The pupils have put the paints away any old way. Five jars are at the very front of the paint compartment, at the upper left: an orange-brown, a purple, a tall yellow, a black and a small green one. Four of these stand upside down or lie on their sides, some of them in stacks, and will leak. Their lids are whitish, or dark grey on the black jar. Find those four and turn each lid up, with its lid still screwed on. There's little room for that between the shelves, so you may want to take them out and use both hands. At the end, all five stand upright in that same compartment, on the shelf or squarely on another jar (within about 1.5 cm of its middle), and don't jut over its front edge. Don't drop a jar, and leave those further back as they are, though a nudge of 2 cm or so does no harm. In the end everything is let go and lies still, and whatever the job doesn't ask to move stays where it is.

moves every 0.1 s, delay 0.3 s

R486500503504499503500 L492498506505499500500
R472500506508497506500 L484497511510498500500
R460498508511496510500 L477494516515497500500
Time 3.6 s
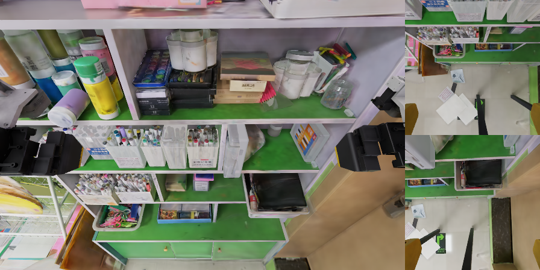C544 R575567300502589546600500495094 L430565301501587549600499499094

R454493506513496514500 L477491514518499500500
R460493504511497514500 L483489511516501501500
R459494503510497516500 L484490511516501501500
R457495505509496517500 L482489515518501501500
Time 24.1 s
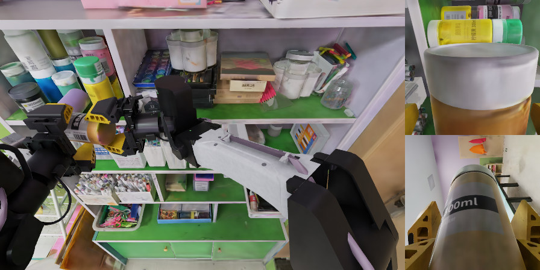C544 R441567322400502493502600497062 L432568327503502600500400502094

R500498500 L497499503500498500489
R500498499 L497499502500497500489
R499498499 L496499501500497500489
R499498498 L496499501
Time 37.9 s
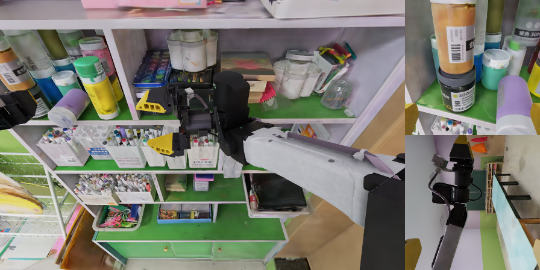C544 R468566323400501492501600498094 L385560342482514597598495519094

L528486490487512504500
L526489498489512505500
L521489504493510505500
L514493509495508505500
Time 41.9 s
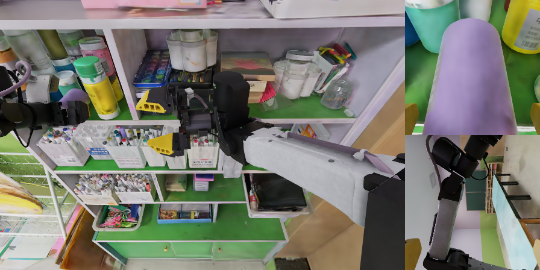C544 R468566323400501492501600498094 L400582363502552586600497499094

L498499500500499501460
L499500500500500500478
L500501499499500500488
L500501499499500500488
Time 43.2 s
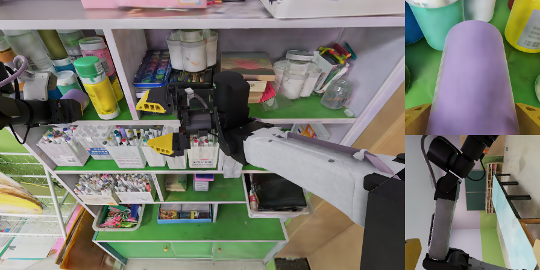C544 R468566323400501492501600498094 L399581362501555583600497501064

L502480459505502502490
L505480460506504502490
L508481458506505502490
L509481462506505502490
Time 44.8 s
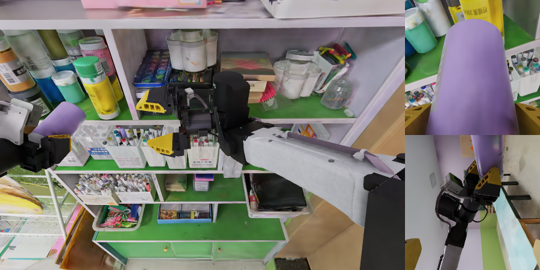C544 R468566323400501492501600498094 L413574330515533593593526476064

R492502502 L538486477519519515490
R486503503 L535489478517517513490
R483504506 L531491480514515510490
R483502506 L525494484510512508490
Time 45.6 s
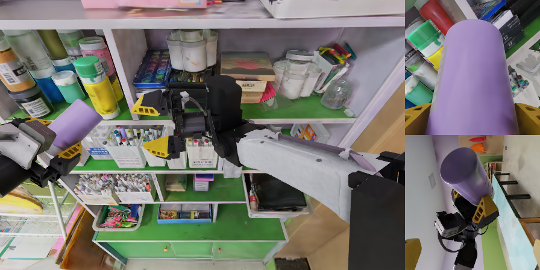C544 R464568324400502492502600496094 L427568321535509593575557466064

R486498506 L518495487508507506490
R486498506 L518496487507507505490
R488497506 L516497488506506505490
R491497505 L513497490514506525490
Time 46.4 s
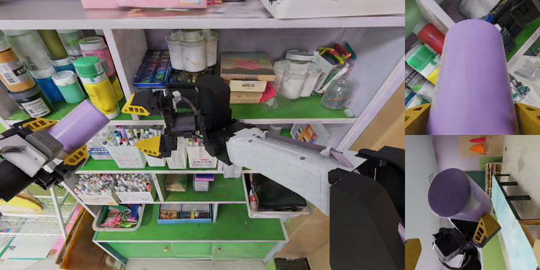C544 R460569325400502492502600497094 L432566319541503591563571469064

R496498503 L509499492517503535490
R497499502 L509499492510503518490
R499499501 L508498492506503510490
L508498492504503506490
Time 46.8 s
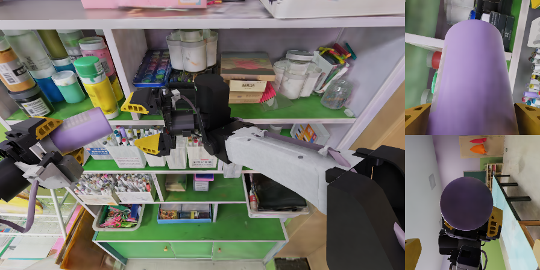C544 R459568326400501492501600497094 L432566319541503591514599490064

L508498492504503504490
L507499493503503503490
L505500496
L502501498
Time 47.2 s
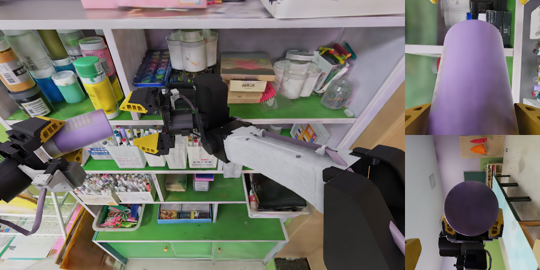C544 R459568326400501492501600498094 L433566318541503591503600495064

hold
hold
hold
hold
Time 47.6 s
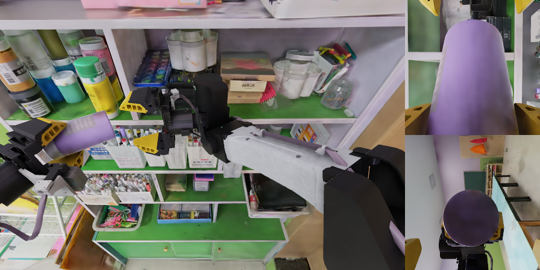C544 R459568326400501492501600498094 L434566317544502590501600497064

R489497494
R479495489
R481496490
R480497493
R482500499
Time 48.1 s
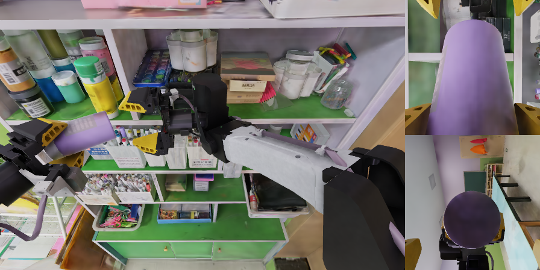C544 R457567326400501492501600498094 L434566317544502590501600498064

R483500501
R486501499
R488500499
R490500500
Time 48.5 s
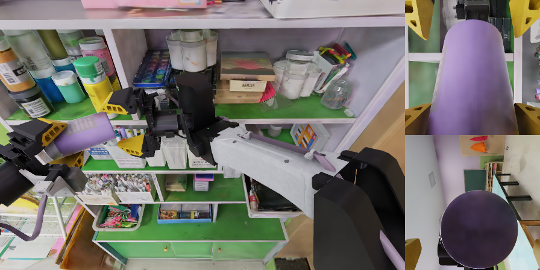C544 R450566323400501491501600498094 L434566317544502590501600498064

R490500501
R490500500
R490501500
R491501500
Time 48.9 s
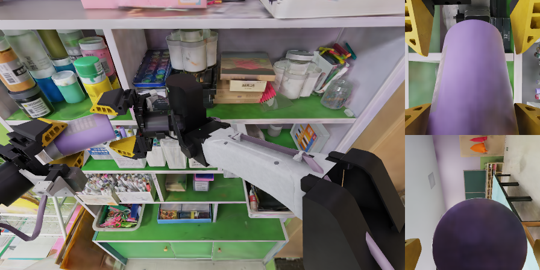C544 R446566322400501492501600498094 L434566317544502590501600498064

R493501500
R496501500
hold
R499500501499500500460
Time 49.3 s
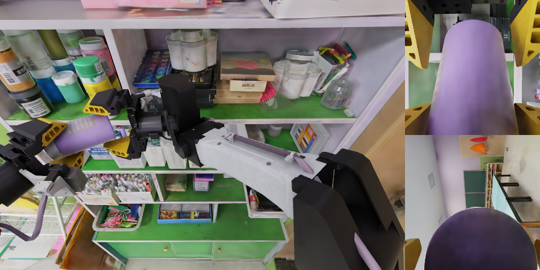C544 R443566322400501492501600498094 L434566317544502590501600498064

R499500501499500500460
R500501500499500500479
R500499500500500500488
R500500500500500500488
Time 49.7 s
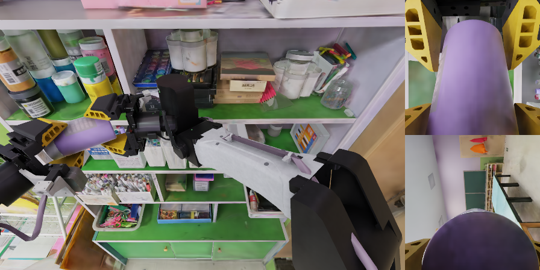C544 R442566322400501492502600497064 L434565317544501590501600498064

R500499500500500500488
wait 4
L500500500499500499531
L500500500499500500531
R500497500 L500500501499500500519
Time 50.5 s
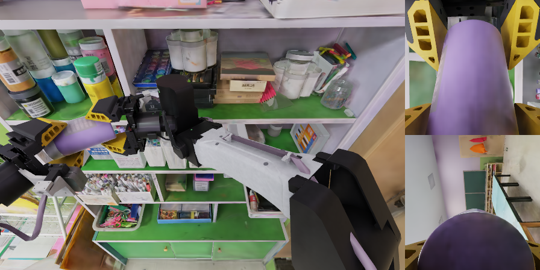C544 R442566322400501492502600497064 L434565317544502590501600498064

R502489498502500502490 L499503502
R502488497503500502490 L499501502
R502488497503500502490 L499501502
R502488497503500502490 L493501488500495500500
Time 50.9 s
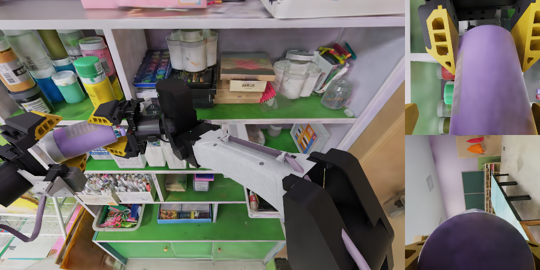C544 R442570323400503492504600494064 L435565316544501590501600498093

R502488497503500502490 L487500474500491500500
R502489497502500502490 L490499476501493501500
R502490497 L490504472500492500500
R503492499 L487508468499491500500
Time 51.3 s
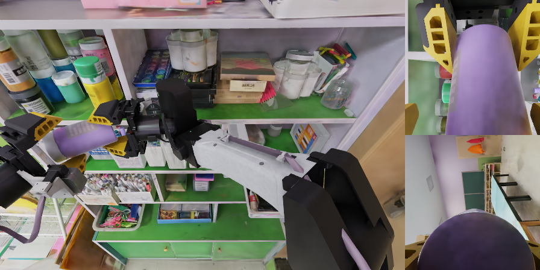C544 R442569323400503492503600495064 L434565315542502591502600497094

R503494500 L488509466499491500500
R503494500 L490508467500492500500
R503495499 L489511467499493499500
R502497499523500502490 L493513478493496475500
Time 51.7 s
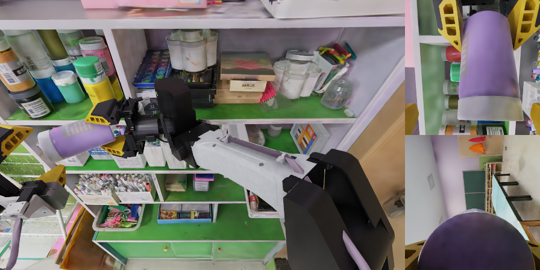C544 R441568322400502492502600496064 L428562305530501595501600499094

R501500499545500504490 L500512489489501452500
R500503500563500505490 L503513497485503432500
R500504500572500506490 L502513499483502422500
R500504500576500506490 L501512499482501417500
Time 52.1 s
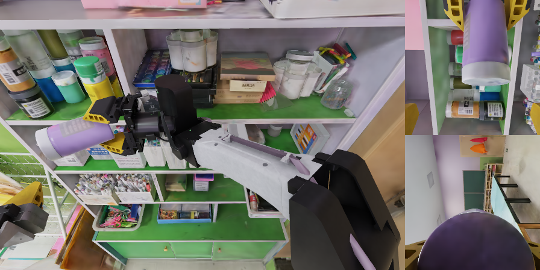C544 R441566322400501492501600506064 L425561295521500598508600499094

R500504500578500507490 L500511499481501415500
R500504500579500507490 L501511505484501429500
R500504500580500507490 L502511511488501444500
R500504500580500507490 L502510517490500456500
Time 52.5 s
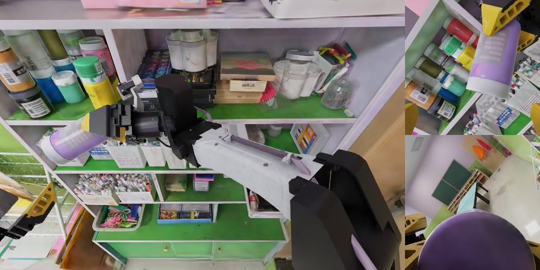C544 R442566322400502492495567574064 L425562295522499597576562483094

R500504500580500507490 L499511519490498462500
R500504500581500507490 L495511514487497450500
R500504500581500507490 L493508508485496439500
R500504500581500507490 L494506504484496429500
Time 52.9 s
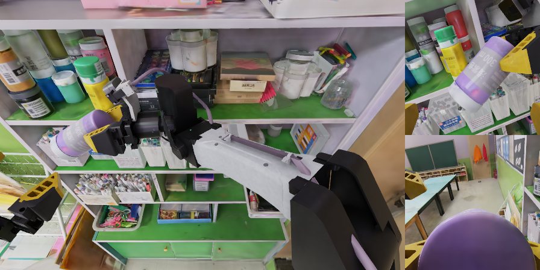C544 R442566322400502492492496600064 L427563298526500596595517474094

R500504500580500507490 L496505503483498423500
R500504500580500507490 L497506502482498420500
R500504500580500507490 L498507502482499419500
R500504500558500505490 L498507502482499418500
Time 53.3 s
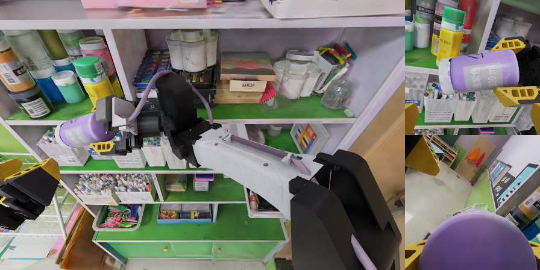C544 R442566322400502493493433574064 L426564300524500597591464477094

R500504499535500503490 L498507502482499418500
R500504499517500501490 L501508516485503441500
R500505500508500500490 L505509531490507463500
R500505500504500499490 L503510529493506480500
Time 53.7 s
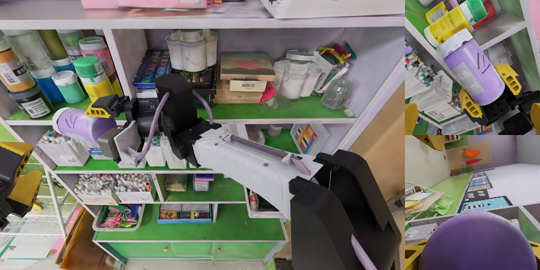C544 R442566322400502493497401514064 L426564300523499597539408490094

R500506500 L503506530496505490500
R500506500 L506498533500506497500
R500505500 L506494531502506499500
R500505500 L505497529500504499500
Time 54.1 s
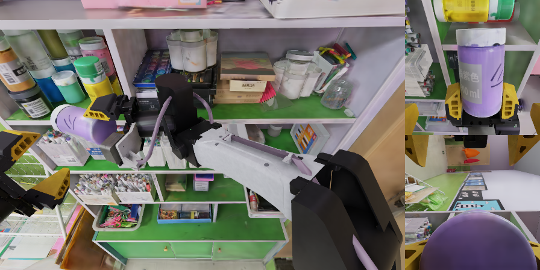C544 R442566322400502493498400502064 L429569309532502595497400503094

R500505500 L506495526
R500504500 L506493525502501501500
R500503500 L503494520
L501495517
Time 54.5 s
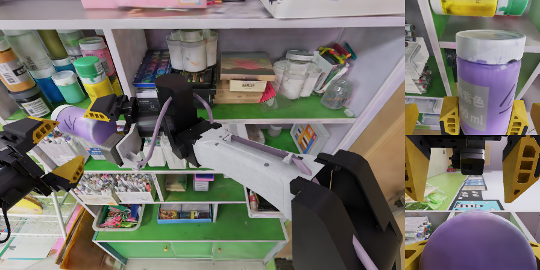C544 R442566322400502493498400501064 L431569318539502592496400504094

L502494515
L502494514502498501500
L501494512502498501500
L501494512502498501500
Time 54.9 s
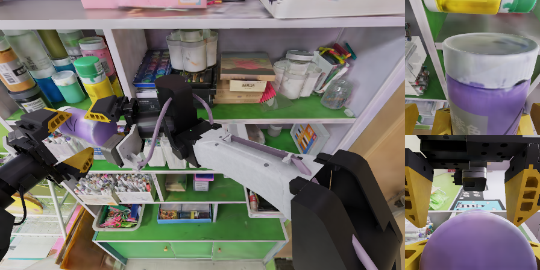C544 R442567322400502493497400502064 L434569324541502591496400504094

L501493511502498501500
L501493511502498501500
L500494510502498501500
L500494507502498501500
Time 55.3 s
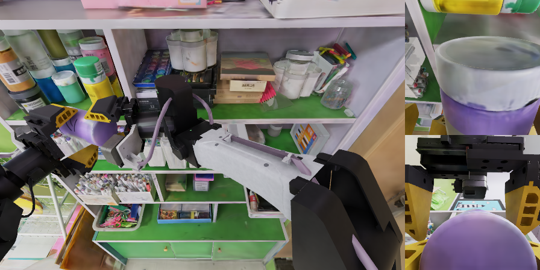C544 R442567322400502493497400502064 L435570327541503591496400505094

L499494505502498501500
L499494504503499501460
L499494503503499501460
L499496503501499501478
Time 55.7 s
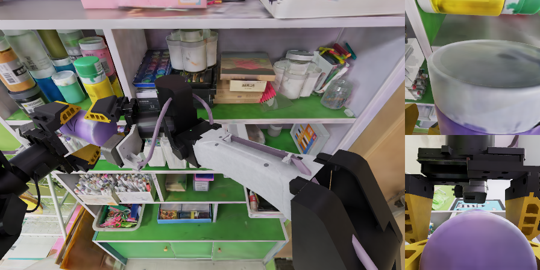C544 R442567322400502493497400502064 L436570329541503591496400505094

R500498501 L500499502500499500488
R500498500 L500499502501499501488
R500498500 L500499502501499500488
R500498500 L499499502
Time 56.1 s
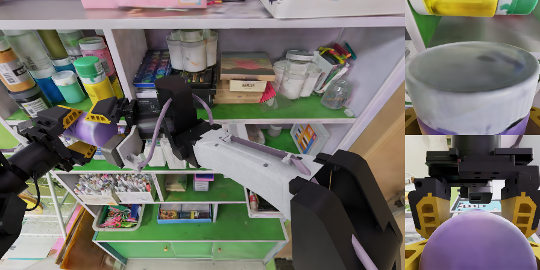C544 R442567322400503493497400503064 L435568329541501591497400503064

hold
hold
hold
hold
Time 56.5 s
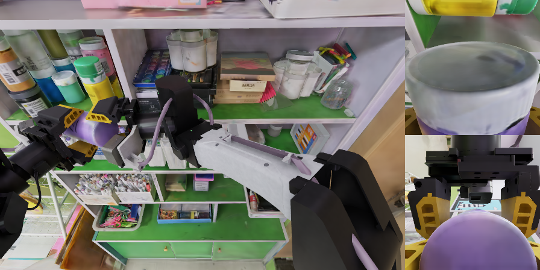C544 R442567322400503493497400503064 L436568329541501591497400502064

hold
hold
R500499500500500501531
R500499500500500501531
R500503500498499499518
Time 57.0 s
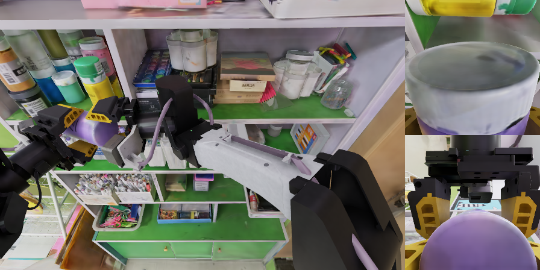C544 R442567322400503494497400502064 L436568329540500592497400502064

R499509501497499498500 L501497498
R498509501497499498500 L501497498
R498508500 L502497497
R513508502 L502497497
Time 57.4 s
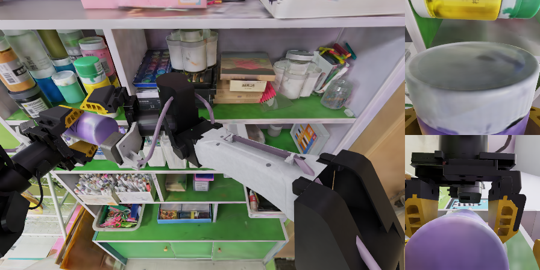C544 R442565322400500494500400500094 L435569330539501592496400503064

R528507504 L502497497
R531507503 L502497497
R538507505 L492497498501500502490
R540509503 L482497498501500503490
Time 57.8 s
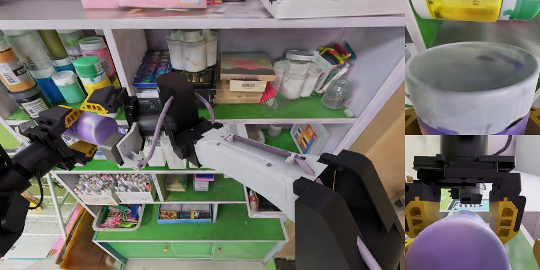C544 R444565321400501493499400502094 L435569330539501592496400503064

R543510503 L475498498502499504490
R544511503 L470497504504496509490
R543512502 L468496509506493515490
R528513500 L466492512508491519490
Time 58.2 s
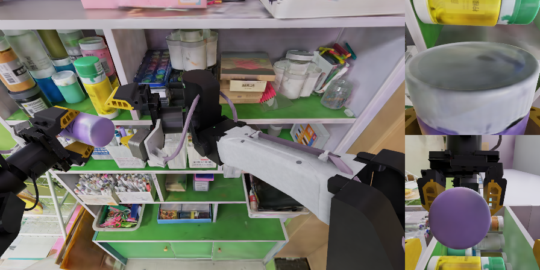C544 R456564323400500494499400501094 L432569330537502593496400503064

R514513498 L463489514509489522490
R504513497 L461489515508487523490
R502513498 L458491515507485524490
R501513499 L457491515506484524490
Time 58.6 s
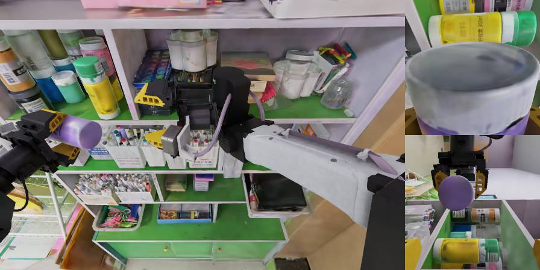C544 R468563324400500494500400501094 L422571331531503595507400501064

R501513500 L456490515506483525490
R501510501 L457490516505484525490
R501507501 L459489515504485525490
R501505502 L468489512504488520490
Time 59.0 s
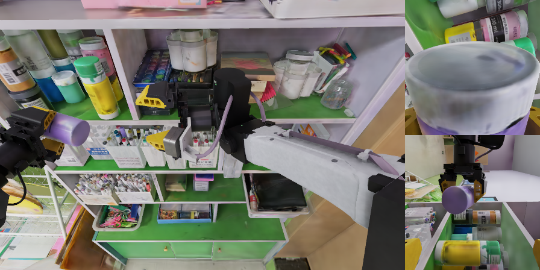C544 R468564324400501493499400502094 L411572336518504598526404499064

R501504502 L478488514504492519490
R500503502 L485488517503495517490
R500502502 L489488518503496516490
R500503501 L492488516503497515490
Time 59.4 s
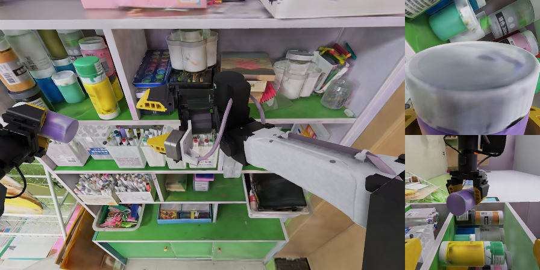C544 R468565323400501492499400503094 L401573340505504600546411501064

R500502501 L496489513503499512490
R500502501 L497488513503499511490
R500502501 L498488513503499510490
R500502501 L498487514503499510490
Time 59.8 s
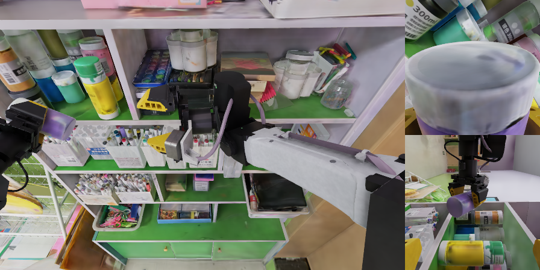C544 R468565323400501493499400503094 L399573344502505600556417503064

R499502501 L498487514503500510490
R499502501 L498488512503500509490
L498488509503500531490
L499489507503500553490
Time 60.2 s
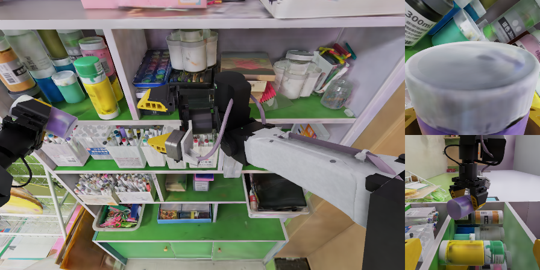C544 R469565323400501493499400503094 L399573346502505600561421503064

L499488507503500571490
L499488506503500580490
L499488506502500560490
L498488506502500539490
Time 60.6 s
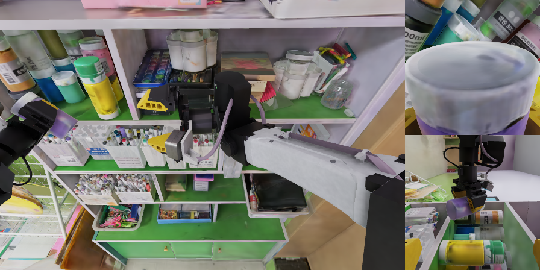C544 R469565323400501493499400503094 L398573347502505600585448501064

L499488506503500521490
L499489505503500512490
L499490505502500507490
L499490505502500505490
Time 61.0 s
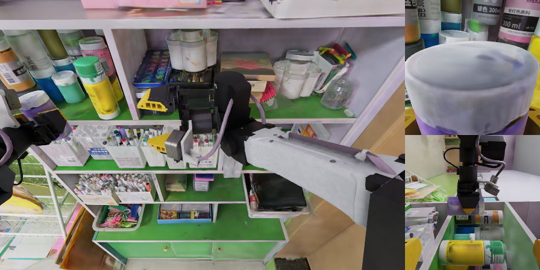C544 R469566323400501493499400503094 L398572348502505600599490499064

L499490504502500503490
L499494503
L499498502
L500501501
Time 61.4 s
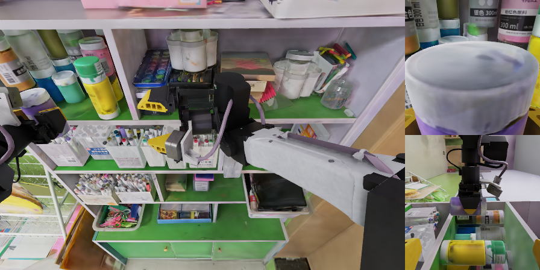C544 R468566324400501493499400503094 L398570348502503600600497498064

hold
hold
hold
L500499511502500501490
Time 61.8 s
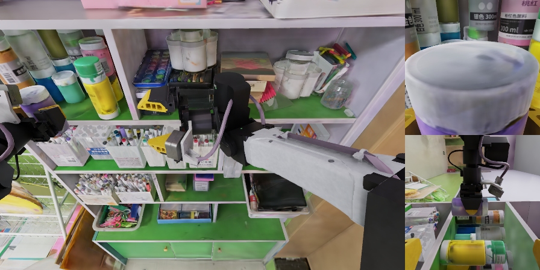C544 R468566324400501493499400503094 L398569349502503600600498498064

L500498522504500502490
L499499533503500502490
L499501536
L498499536
L497498536
L497498533
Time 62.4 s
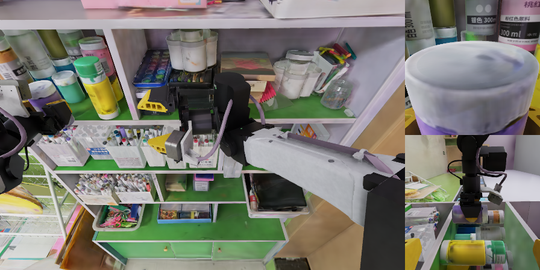C544 R468566324400501493499400503094 L399570359503500600600500497064

L497500531
L497505519
L497510508
L497513501
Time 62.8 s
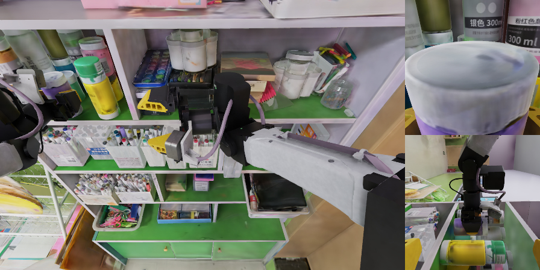C544 R468566324400501493499400503094 L399569370503499600600500497064

L498513499
L499515499
L499519498
L499520498497499499490
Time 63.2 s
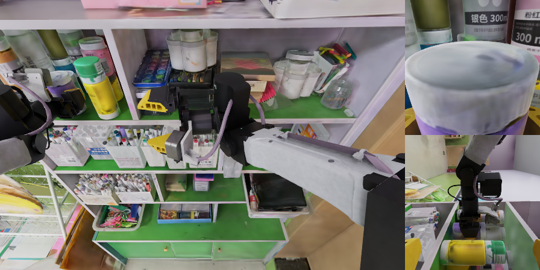C544 R468566324400501493499400503094 L399571374503498600600501497064

L500519497497499499490
L500518497497499498517
L500519497496499498517
L500522497495500498512
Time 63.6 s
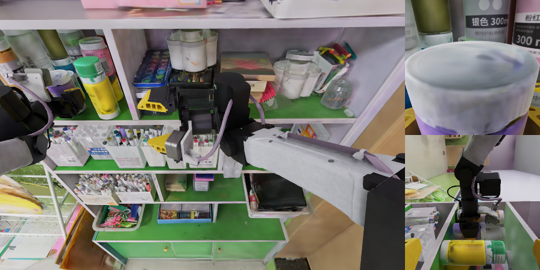C544 R468566324400501493499400503094 L398570374502496600600502498064

L501524497494500497500
L501524497494500497500
L500519498495500498500
L501510489497500499500
